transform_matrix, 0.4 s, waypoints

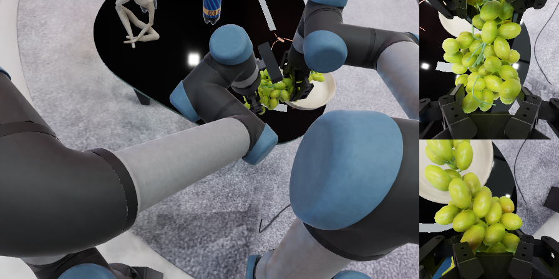R 526 -191 148, -15 5 -99, -96 -26 13, 45. L 498 -85 158, 22 -29 -93, -94 -32 -13, 71. Camera 21 37 882, 43 -1 -90, 2 -100 2
right matrix: 0.255 -0.956 -0.146 0.526 -0.963 -0.264 0.050 -0.191 -0.086 0.128 -0.988 0.148; gripper: 0.045
left matrix: 0.259 -0.940 0.224 0.498 -0.904 -0.317 -0.287 -0.085 0.341 -0.128 -0.931 0.158; gripper: 0.071

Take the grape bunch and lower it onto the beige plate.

right matrix: 0.255 -0.956 -0.147 0.525 -0.963 -0.264 0.050 -0.191 -0.087 0.129 -0.988 0.147; gripper: 0.005
left matrix: 0.259 -0.939 0.225 0.493 -0.903 -0.318 -0.287 -0.078 0.341 -0.129 -0.931 0.181; gripper: 0.085
